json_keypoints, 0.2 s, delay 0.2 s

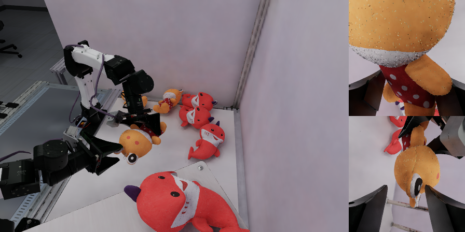R 307 -36 260, 45 85 -28, 34 13 93, 65. L 384 86 231, 30 -59 -75, -79 28 -54, 74. Camera 561 -398 807, -12 71 -69, 99 17 0
{"right": {"points": [253.4, -138.2, 293.1, 292.8, -41.7, 220.2, 321.2, -30.7, 299.0]}, "left": {"points": [347.7, 156.0, 321.0, 346.3, 98.8, 205.5, 421.3, 72.3, 256.2]}}

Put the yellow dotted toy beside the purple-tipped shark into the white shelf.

{"right": {"points": [255.2, -132.3, 302.2, 303.8, -32.9, 250.6, 318.4, -28.3, 292.5]}, "left": {"points": [347.7, 156.0, 321.0, 362.4, 93.1, 216.4, 405.2, 78.0, 245.3]}}
